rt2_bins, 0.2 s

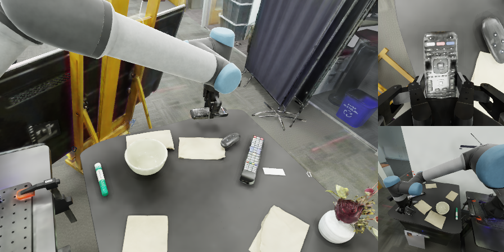R 769 186 74, -1 0 -100, -22 -98 0, 49. Camera 336 -394 613, 39 65 -66, 89 -45 8

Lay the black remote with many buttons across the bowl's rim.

0 116 124 143 128 128 128 230
